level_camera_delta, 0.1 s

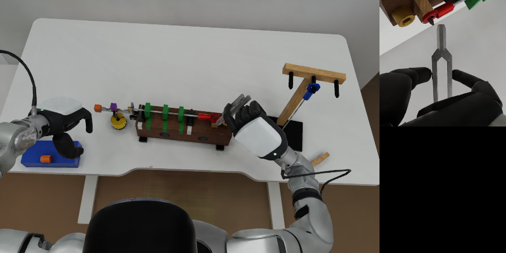R 151 662 390, -37 22 90, -81 -55 -20, 29, tips -10 88 192, -11 134 194, -17 98 120, -37 101 116, -58 102 120. L -234 724 324, 19 98 -6, 25 1 97, 45, tips -6 73 201, -4 133 205, 5 92 125, 26 97 121, 46 100 126. Camera 868, 5 89 45, 100 -5 0

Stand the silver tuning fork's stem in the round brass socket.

R506495509511503479483t500500500 L500500500500500500505t500501500i500500500l500500500
